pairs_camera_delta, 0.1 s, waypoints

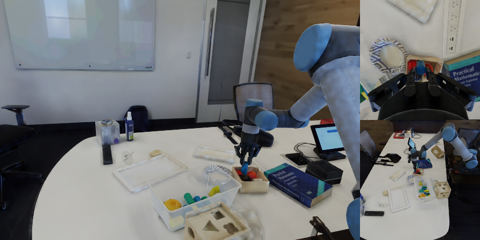R 318 200 1106, -5 95 29, 97 -2 23, 27. Camera 650, 6 -94 -34

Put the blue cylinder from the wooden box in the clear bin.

position x=-6 y=-63 z=-33 rotation rx=+0.2 ry=+0.0 rz=+0.1 grip=-27
